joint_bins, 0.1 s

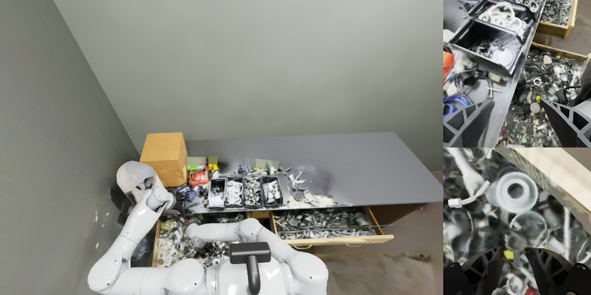R joints -36 -116 -21 -47 -28 -53 69, 203 179 21, -19 -18 -96, -69 73 0, 31. L joints 28 -5 -25 -108 -40 30 -61, 381 246 311, 18 -54 -82, -95 -31 0, 59. Camera -76 76 1334, 65 -1 -76, -4 -100 -2

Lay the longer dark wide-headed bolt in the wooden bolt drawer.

128 127 128 129 128 127 128 0 128 128 128 128 128 128 128 191
